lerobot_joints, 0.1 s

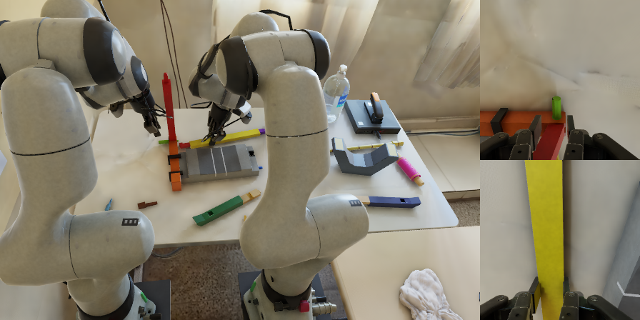R joints 11 35 -2 -111 30 143 64, 600 -68 16, -5 26 -96, -98 -20 -1, 28. L joints 6 26 -10 -117 -18 143 -83, 595 125 78, 1 -25 -97, 100 7 0, 34. Camera -317 -1 922, 66 -13 -74, -12 -99 7
{"right_j1.pos": 11.2, "right_j2.pos": 35.4, "right_j3.pos": -2.4, "right_j4.pos": -111.2, "right_j5.pos": 29.6, "right_j6.pos": 142.7, "right_j7.pos": 63.6, "right_grip.pos": 32, "left_j1.pos": 5.7, "left_j2.pos": 26.2, "left_j3.pos": -10.3, "left_j4.pos": -116.8, "left_j5.pos": -17.7, "left_j6.pos": 142.9, "left_j7.pos": -82.9, "left_grip.pos": 39}

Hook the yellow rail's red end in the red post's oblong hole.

{"right_j1.pos": 11.3, "right_j2.pos": 34.8, "right_j3.pos": -2.5, "right_j4.pos": -111.5, "right_j5.pos": 29.4, "right_j6.pos": 142.3, "right_j7.pos": 63.8, "right_grip.pos": 0, "left_j1.pos": 6.1, "left_j2.pos": 24.0, "left_j3.pos": -10.6, "left_j4.pos": -118.7, "left_j5.pos": -18.7, "left_j6.pos": 142.7, "left_j7.pos": -83.1, "left_grip.pos": 39}
